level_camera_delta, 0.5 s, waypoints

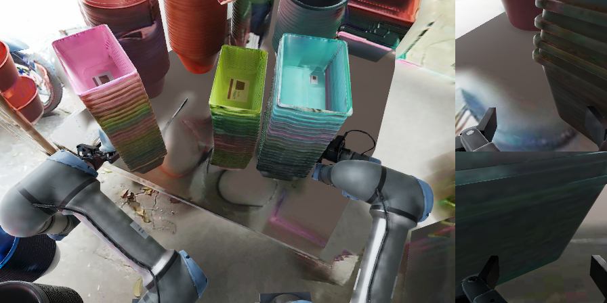R 398 1130 648, -74 37 56, 60 0 80, 88. L -523 1113 622, 21 46 86, 97 0 -23, 87. Camera 1188, 2 88 47, 100 -2 0

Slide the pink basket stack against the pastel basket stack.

R499497501501500500500 L506499507500505500501
